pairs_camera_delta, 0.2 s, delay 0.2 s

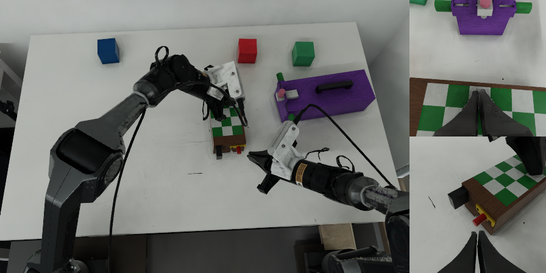R 116 50 821, -67 -22 71, 57 -77 30, 0. L 67 -91 867, 62 19 76, 16 92 -37, 0. Camera 853, 0 -37 -93

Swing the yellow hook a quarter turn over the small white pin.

R: position x=+0 y=+0 z=+0 rotation rx=+0.5 ry=+0.0 rz=-0.3 | L: position x=+0 y=-2 z=+2 rotation rx=+0.9 ry=-0.1 rz=-0.2
